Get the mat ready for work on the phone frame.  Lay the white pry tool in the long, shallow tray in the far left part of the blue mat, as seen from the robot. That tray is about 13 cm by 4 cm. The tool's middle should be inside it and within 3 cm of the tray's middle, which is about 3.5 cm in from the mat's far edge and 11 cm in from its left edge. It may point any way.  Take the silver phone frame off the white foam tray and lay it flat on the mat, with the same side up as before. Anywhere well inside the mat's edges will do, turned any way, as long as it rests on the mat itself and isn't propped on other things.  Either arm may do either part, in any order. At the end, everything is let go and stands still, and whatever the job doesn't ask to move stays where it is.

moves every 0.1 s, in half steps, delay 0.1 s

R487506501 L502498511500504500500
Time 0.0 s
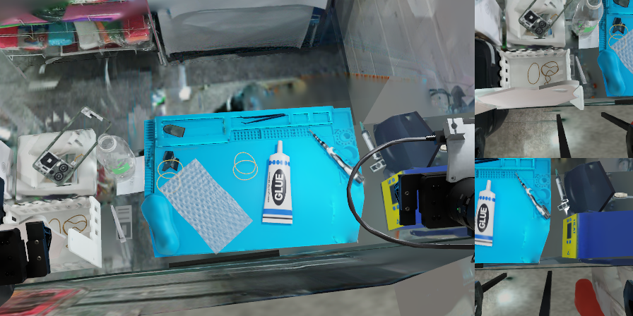C569 R564668304497588547600499507098 L417666285496588548599499510098

R473510503500498502500 L506498522502506502500
R446518505499496504495 L508494539504510503500
R430520510501498506494 L510486549505514505500
R435516507503500507500 L509480547507514506500
R436516505503502507495 L508478549509516506500
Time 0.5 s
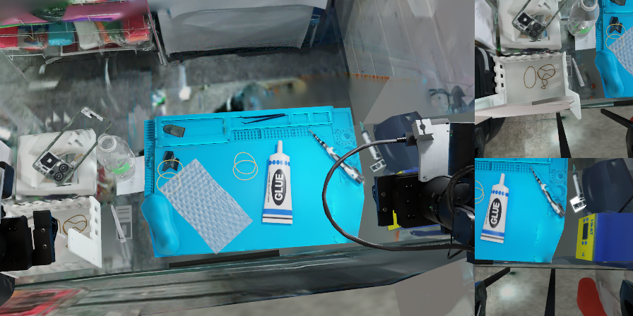C569 R555673305493589544599501512093 L418668290499589546600499506098

R432518504503502507495 L509476553511518506500
R423520504502502509500 L510476559511518506500
R450510504503506507500 L509480543509514504500
R450512504503506507495 L507488544509516504500
R439516508503504507495 L506490550511518504500
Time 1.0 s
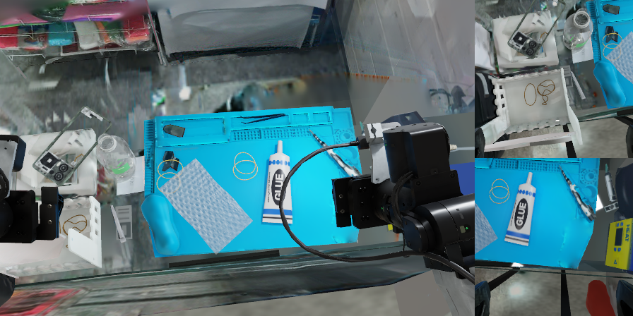C569 R541677306489589544599505515087 L419668299500588547600501498098

R423526508500500508500 L506496558511522504500
R447520507499502506500 L509494543510518502500
R447524509497504505495 L508498540510518502500
R436524511499502506495 L507500546512518502500
R420530510498500508500 L505510552508522502500
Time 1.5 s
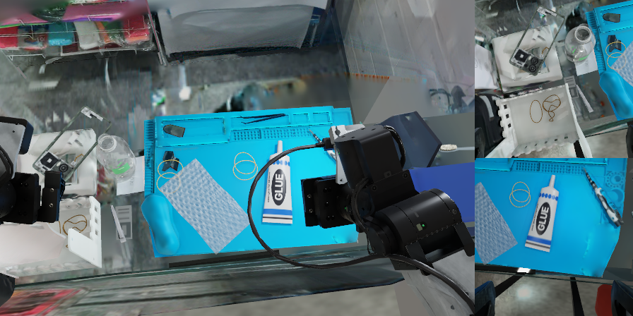C569 R528681307484589544598509517080 L418670307501586551599505490098

R445524507497502505500 L507512536504518501500
R445524507497504505495 L504514538506518501500
R437524509499502506495 L502512541508518502500
R418530509499500506500 L499526545506520501500
R443524507 L502526531502516498500
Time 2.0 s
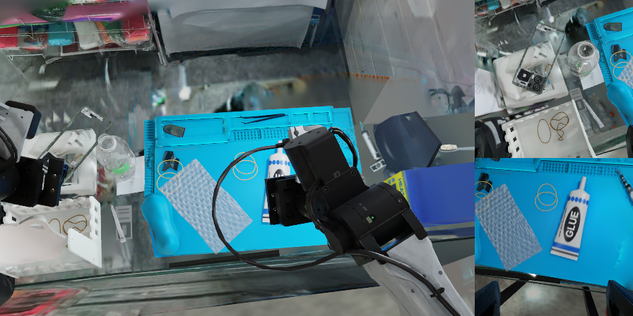C569 R514687309480588542597513520074 L417674316504585553598508481098

R445524507499502506495 L502528529500516498500
R436522511501500506495 L499530533502516498500
R421530508498498508500 L493538542504516499500
R442526504 L494532527500514498500
R442518506499500506495 L493534523500514498500
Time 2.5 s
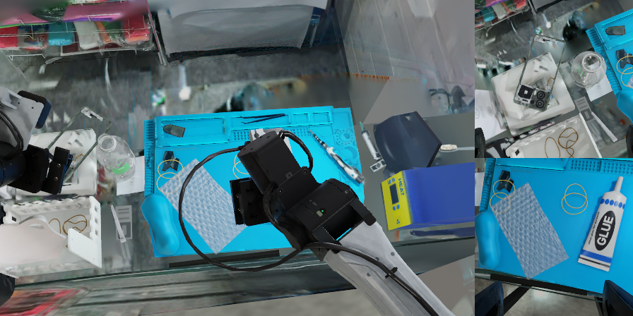C569 R501693310476589539596516522070 L416680323507584554596510473098

R430516510500500508495 L491532531502514500500
R412522512500498508500 L490540537502516500500
R434508513502498509500 L493534525500512498500
R431496516504500511495 L493534525500514498500
R423490519505498513495 L490532529502514498500
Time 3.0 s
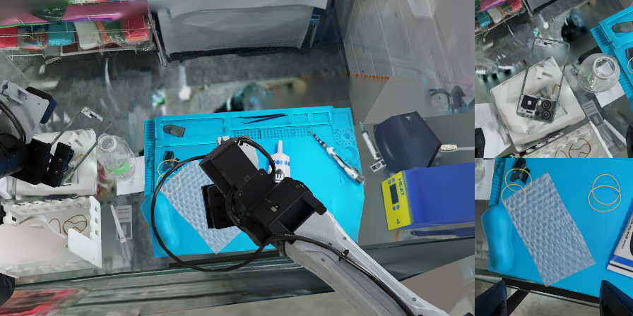C569 R490701310475590535596518523064 L414686328509584554594511466098

R402500518505496513500 L488540536504516499500
R428500512504498511500 L492530527502512498500
R426498511503498513495 L493530525502514498500
R419494516503498515495 L491532531504514499500
R401500516503496515500 L488540538504516499500
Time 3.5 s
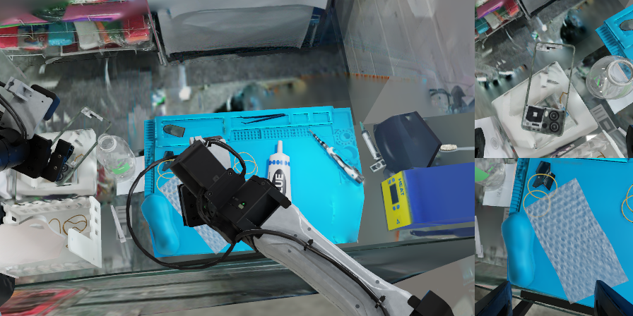C569 R478705312471589535594521525057 L412693334512583554591513460098

R424500511501496513500 L492530527502512498500
R423500508501496513495 L492526529502514498500
R414496513503496515495 L490520537506514499500
R397502513503496517500 L485524544508516500500
R421500506501496513500 L489512534508512500500
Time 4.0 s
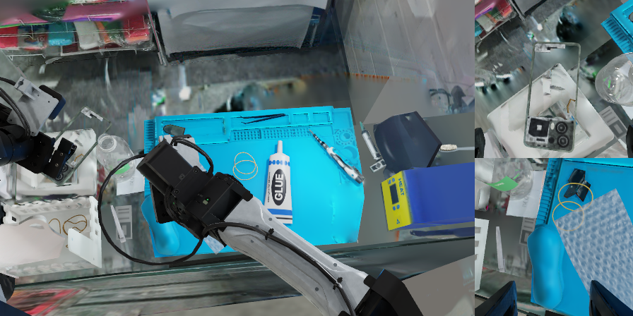C569 R464710314467588534593525528051 L410702339515585551588512454098

R423504506500496512494 L489510532509512498500
R414500509501496515494 L490512537509512498500
R398506507501494515500 L487524540507512497500
R422504502500494512500 L492518529507510497500
R428512491498494510500 L493518523505508497500
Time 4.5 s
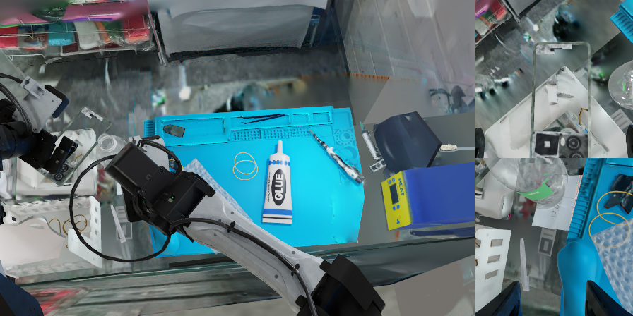C569 R451716315463587532591528530046 L408710343518585549585512449098

R433512488498494508500 L496514520503506496500
R432516484498492508500 L496522518501504496500
R439518481499492506500 L496522518501504496500
R452508486499494506500 L497508516503504496500
R459500489501496506500 L497504516505502497500
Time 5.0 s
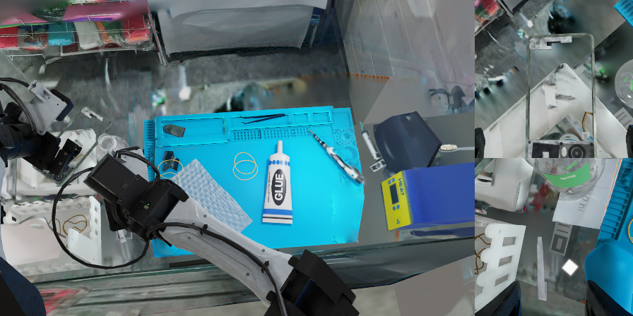C569 R442723312462588528590528533046 L408717344520587546584509447098

R464498488501496506500 L497502516505502495500
R466500487499496506500 L497502516503502495500
R468502485499496506500 L497506514
R468500487499496506500 L495504513
R470500488499496506500 L498498512
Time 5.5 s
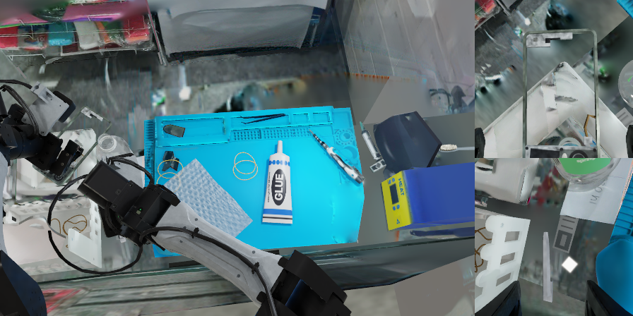C569 R440726310463589526590527534046 L407720345520587544584508446098

R470502488499496504500 L498498512503502496500
R470500488499496504500 L498502510
R471494490501496506500 L498500512
R475490493501498506500 L498496510
R477488495501498506500 L498492512505502497500
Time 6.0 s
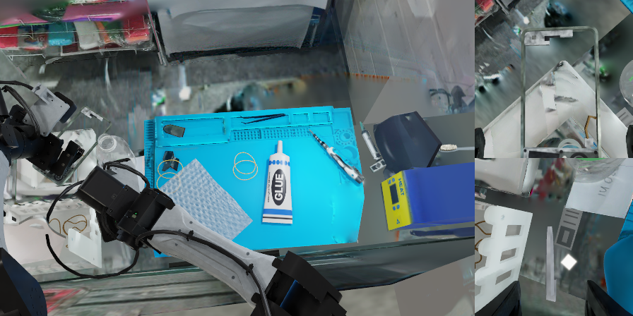C569 R438728309463590525590527535046 L407721345520588544584507446098

R478488497501498506500 L498492510505502497500
R476488497501498506500 L498492510505502497500
R476488497501498506500 L498492512505502497500
R480490496 L498492510
R489494496 L497494505
R494498499 L499496504
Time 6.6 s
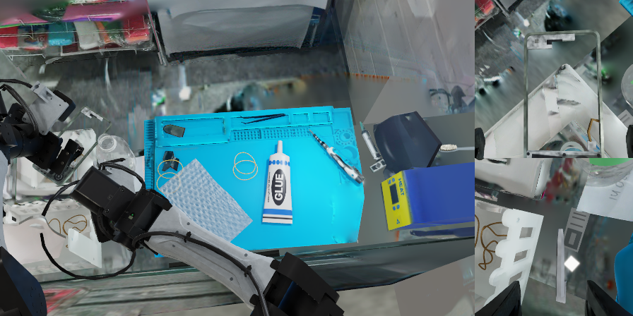C569 R436727308461589525589529536046 L407720346522587545584507446098

L499496504
hold
hold
hold
hold
R497522493499500496482 L497518493494500499500
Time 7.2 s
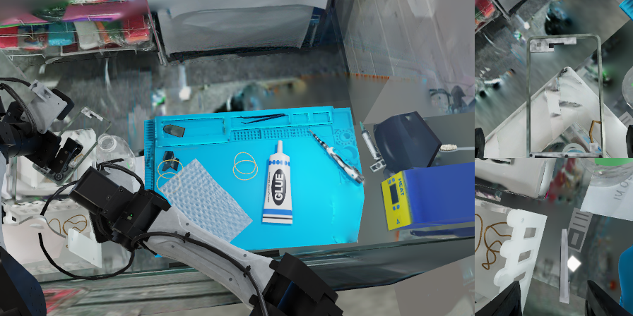C569 R435727308461589525589529536046 L407720346522586546584507446098

R493544484495500493482 L497534487491500496500
R494562478494498491488 L497548487487500495500
R497566475494498489500 L499556487487500495500
R502552482496498491500 L502550490489500496500
R504542489495498493500 L504542491491500496500
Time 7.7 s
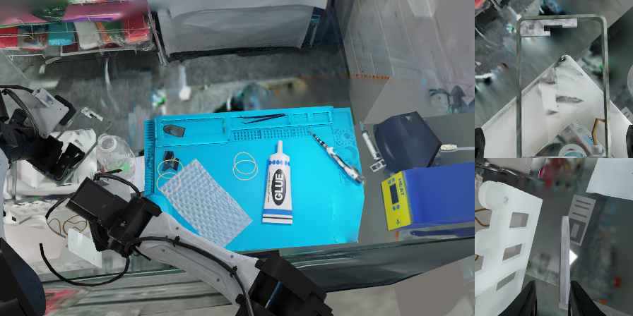C569 R434736305465591521589526536024 L406727345524588540584502446098

R505532495497500493500 L504532491493500496500
R507530497497500493500 L504530491493500496500
R507522497 L504526493492500498500
R504514499 L504522493494500499500
R504508499 L501514494
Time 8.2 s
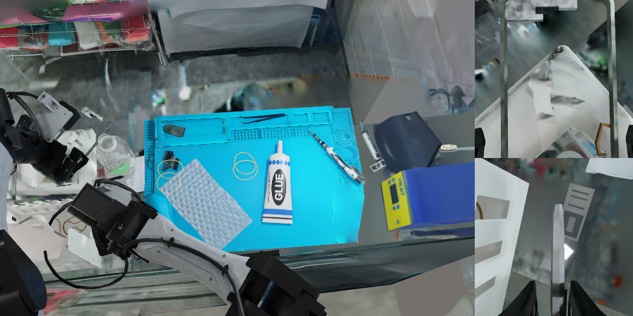C569 R435741304468593519590524536024 L407733345526589537584499445098

R504510499 L501508494
R504512499 L501510494
R504512499 L501510494
R507514497499500496493 L502510492496500499494
R507514497499500496493 L502510492496500499494
R507512497499500496479 L501510494496500499460
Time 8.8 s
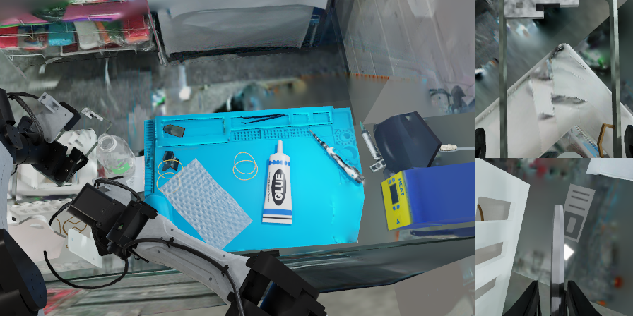C569 R435741304468593519590524536019 L407733344526589537584498445094

R505510497498500498482 L503510495496500499460
R507510497498500498490 L503510495496500499460
R505510497498500498490 L503510495496500499460
R505510497498500498490 L503510495496500499460
R502494498502500500490 L502496498500500500490
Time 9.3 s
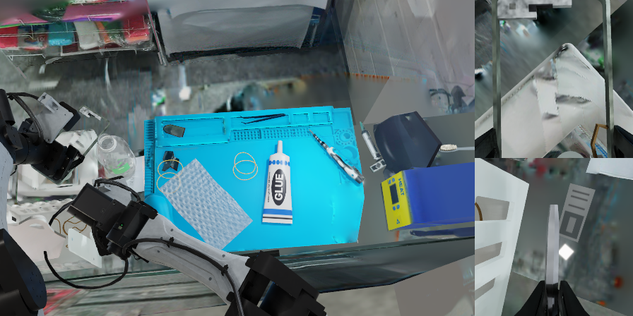C569 R435741304468593519590524536011 L406733344526589537584498445077

R500478500504500503490 L500482500504500501490
R502450511507502508490 L500468502505500503490
R506422522508504512490 L500454502509500504490
R506420522510504512490 L499452504509500504490
R517386544517500516490 L499428504515500505490
R527360565523494519490 L498404508521500508490
R544370583528482512490 L499380506525500509490
R558394592532472503490 L499362506529500510490
R546428565527474499490 L499382504525500509490
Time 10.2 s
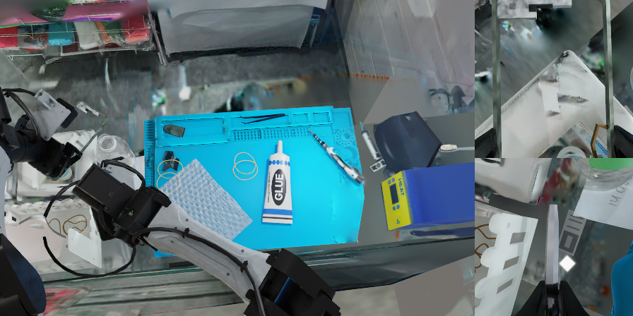C569 R437728312462589525588526541011 L406727345524588540584502445077

R544446554526468493490 L502386500523500509490
R547446557528464492490 L503386496523500509490
R552446564531458488490 L503382496525500509490
R560444574533456489490 L503376496527500510490
R561440578535454489490 L503392495523500509490
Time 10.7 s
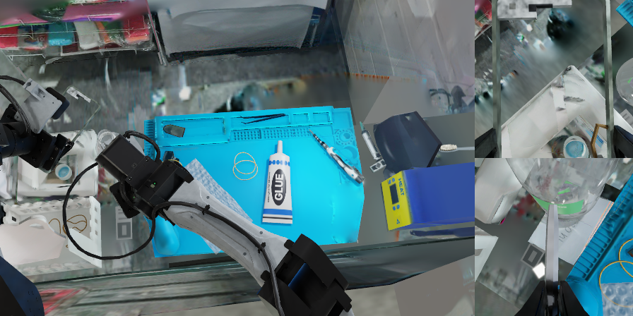C569 R446727323464588529579512560010 L406714345521585548583510446077

R558438575535452489490 L503410495519500508490
R554436573535450489490 L503428495515500505490
R550434574537450489490 L503438496513500505490
R548432575537450489490 L503440496513500505490
R547432577539450490490 L503440496513500505490
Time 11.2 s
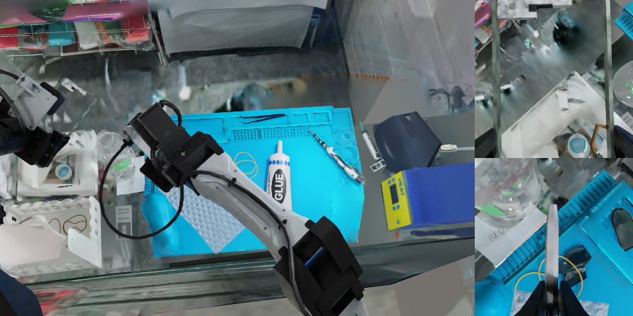C569 R457726337466588533561494579010 L406709345520583551583513446077

R547438577537450489490 L503440496513500505490
R549448578535452489490 L503440495513500505490
R547450579535452489490 L503446496511500504490
R550466576534452485490 L503464496507500504490
R547488569528452483490 L502488498
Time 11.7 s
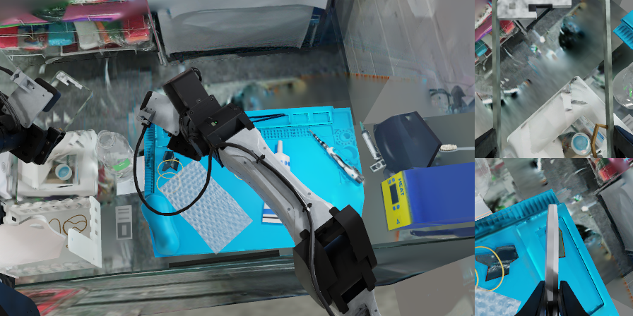C569 R467719351463584540536474589010 L406702345519581556583518447077

R543500560524456485490
R536500551521462486490 L500506500
R524492532516472493490 L500506500
R512492521509482496490 L498506500
R505496515506488499490 L498504500
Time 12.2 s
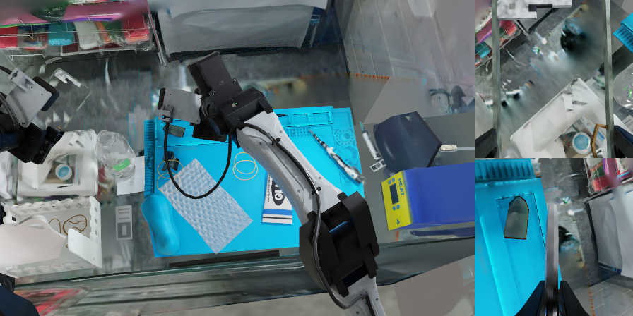C569 R474723360463584540514462592010 L406701345518580557583518447077

R503502513502492500490 L498504500
R506506511 L498504500
R508502512502496502490 L500504500
R508498512502498502490
R510500512
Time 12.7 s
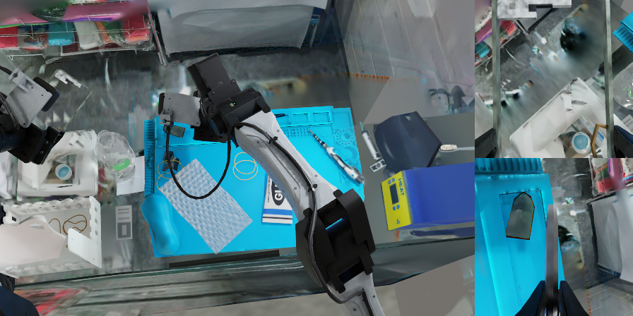C569 R474727360463585538509463592010 L406701345518581556583518447077

R510504512500498500490
R510500512
R510496512
R509484514
R509478514505500505490
